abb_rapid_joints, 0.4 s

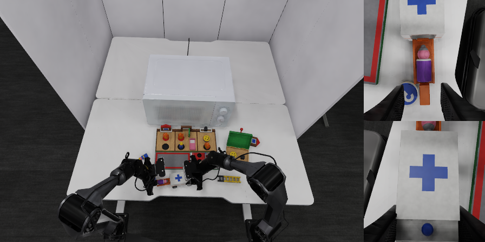R joints 39 109 -55 49 34 -102, 219 3 45, -10 50 -86, 98 20 0, 54. L joints -28 82 -35 -24 39 72, 192 151 91, 7 -31 -95, -98 -18 -1, 37. Camera -93 47 1073, 52 -1 -85, 2 -100 2
T_ROB_R: MoveAbsJ [39.1,108.6,-55.4,48.5,34.2,-101.7], vmax, fine, tool0;
T_ROB_R: g_MoveTo 54.0;
T_ROB_L: MoveAbsJ [-27.6,81.7,-34.6,-23.8,39.2,72.3], vmax, fine, tool0;
T_ROB_L: g_MoveTo 37.2;

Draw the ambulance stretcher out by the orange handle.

T_ROB_R: g_MoveTo 42.0;
T_ROB_L: MoveAbsJ [-33.8,84.9,-38.4,-18.7,39.4,61.6], vmax, fine, tool0;
